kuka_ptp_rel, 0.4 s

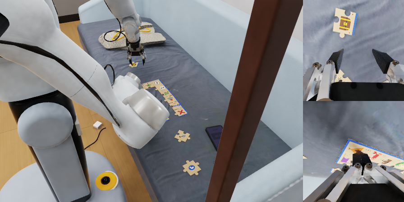R joints -22 75 -67 78 -92 18 -48, 397 85 11, 42 22 -88, -47 89 -1, 0. L joints -19 -65 149 -50 139 13 -13, 503 512 37, 13 16 -98, 91 -42 5, 63. Camera 81 -682 823, 30 70 -64, 92 -40 -1

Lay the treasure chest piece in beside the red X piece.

L: PTP_REL {A1 2.60, A2 2.15, A3 -1.59, A4 3.74, A5 7.59, A6 2.22, A7 1.39}
L: GRIP(64.4)
